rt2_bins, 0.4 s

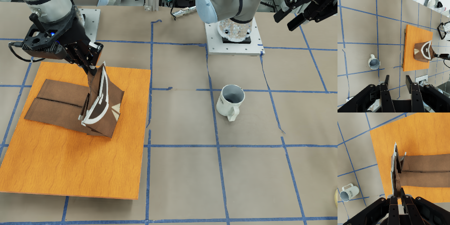R 455 -156 284, 6 21 -98, -26 -94 -22, 11. L 436 294 447, 1 -46 -89, 0 -89 46, 43. Camera 869 5 799, -49 7 -87, 2 100 7

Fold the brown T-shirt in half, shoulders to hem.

0 123 110 123 140 126 127 254 128 128 128 128 128 128 130
